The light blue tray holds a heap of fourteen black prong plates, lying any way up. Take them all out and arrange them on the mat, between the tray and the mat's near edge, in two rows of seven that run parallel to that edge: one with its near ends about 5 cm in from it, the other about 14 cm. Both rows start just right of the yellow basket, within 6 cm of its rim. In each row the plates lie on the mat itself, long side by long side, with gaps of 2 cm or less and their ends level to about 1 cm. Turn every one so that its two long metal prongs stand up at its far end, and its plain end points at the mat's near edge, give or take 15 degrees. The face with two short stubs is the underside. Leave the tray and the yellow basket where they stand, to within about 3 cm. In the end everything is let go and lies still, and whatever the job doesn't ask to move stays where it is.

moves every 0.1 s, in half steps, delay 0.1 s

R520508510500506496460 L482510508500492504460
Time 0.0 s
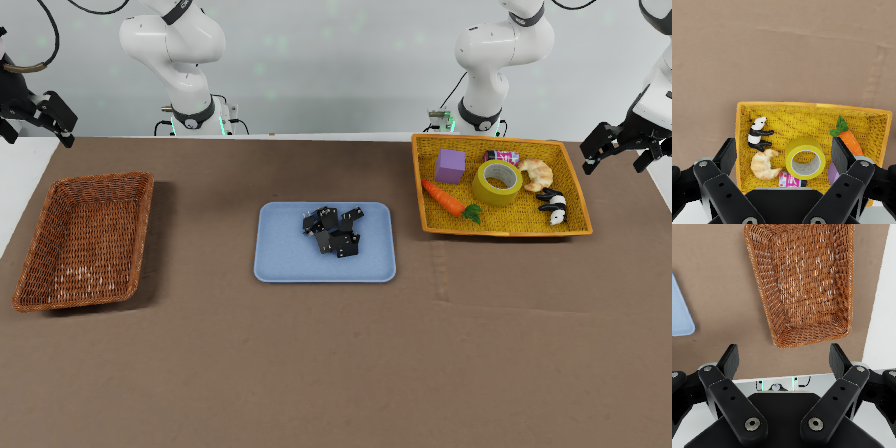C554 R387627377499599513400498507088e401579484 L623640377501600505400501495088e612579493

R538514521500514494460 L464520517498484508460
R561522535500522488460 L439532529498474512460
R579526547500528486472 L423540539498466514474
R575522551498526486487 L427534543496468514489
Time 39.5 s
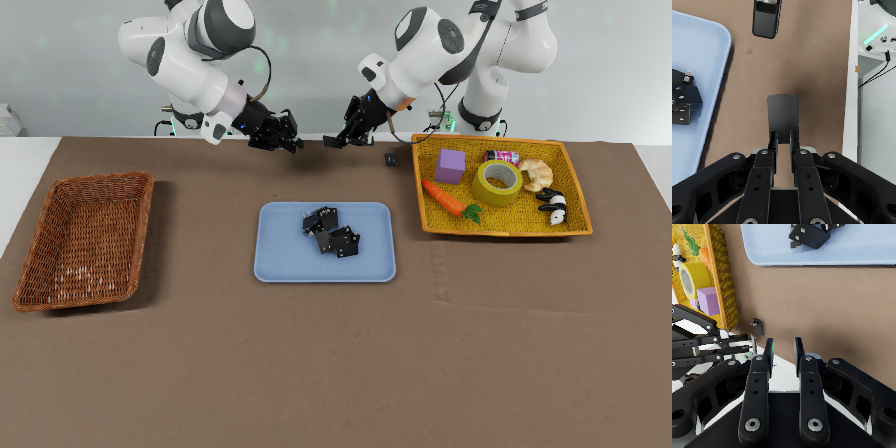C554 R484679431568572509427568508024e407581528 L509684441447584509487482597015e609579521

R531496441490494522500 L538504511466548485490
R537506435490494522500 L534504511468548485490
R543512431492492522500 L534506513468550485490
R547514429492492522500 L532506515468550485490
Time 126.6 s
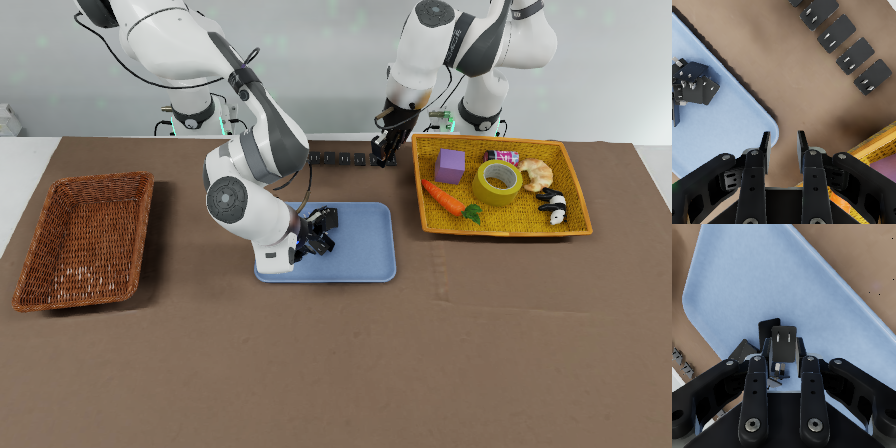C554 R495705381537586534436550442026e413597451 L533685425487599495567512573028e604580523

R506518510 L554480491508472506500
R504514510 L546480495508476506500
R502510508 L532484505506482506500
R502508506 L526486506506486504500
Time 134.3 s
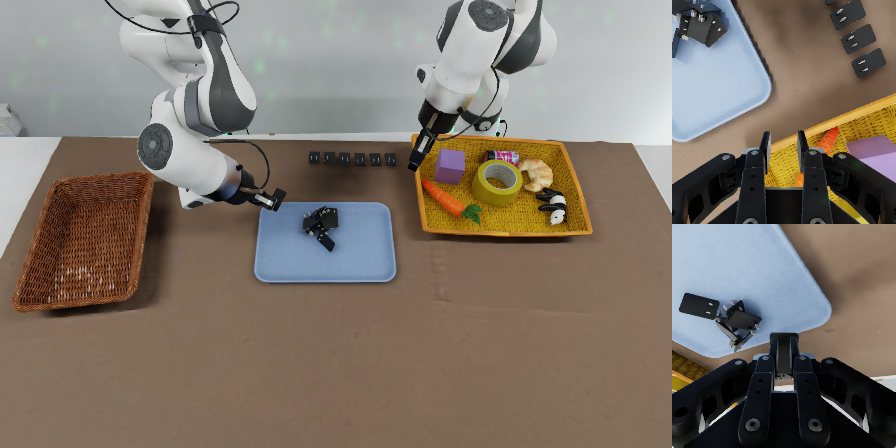C554 R469695402541584534421514559015e410581479 L549680418483598498544510589028e604581527

R482490516502512502490
R488490512500508500490
R492490508
R492492508
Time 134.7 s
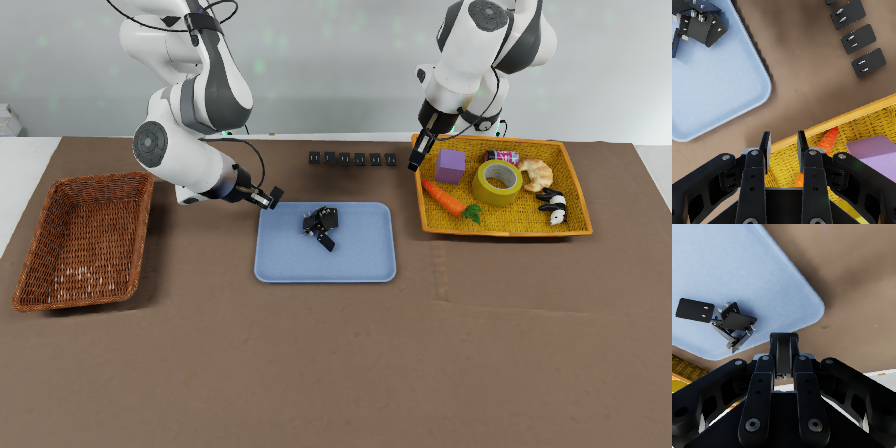C554 R468694403541584534423512563015e409581481 L549680418483598498544510589028e604581527

R492492508
R492492508
R496494506
R498496504
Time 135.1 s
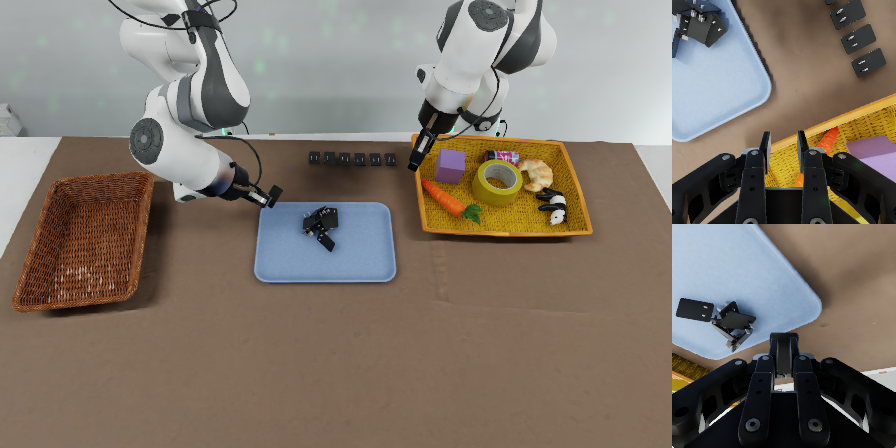C554 R467693404542584533425512565015e409580482 L549680418483598498544510589028e604581527

hold
R502502498
R504504496
R504504496
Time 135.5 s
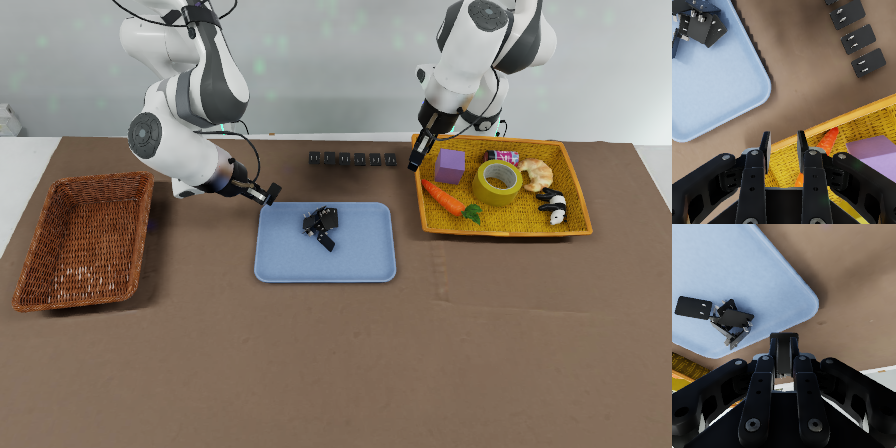C554 R466693405542585533425512565015e409580484 L549680419483598498544510589028e604581527

R504504496
R502504494
R502504494
R502504494
R502504494
R508506512492494502490 L482506486500504504493
R513506530486488504490 L466514471500510508493
R517504554480482508490 L445522451498516514493
R517498576474478510490 L431528437496518518500
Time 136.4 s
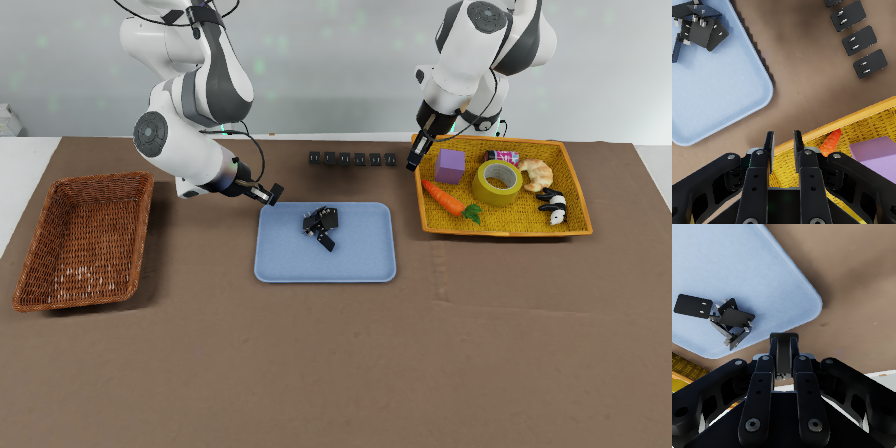C554 R468694406541585532423514562015e410579486 L547680417481598498546510588021e604580524

R511490576474480510490 L435528439498516518500
R509484582470478511490 L431528437498518518500
R509482582470476511490 L429526435496520518500
R509484578472478512490 L431522435496518518500
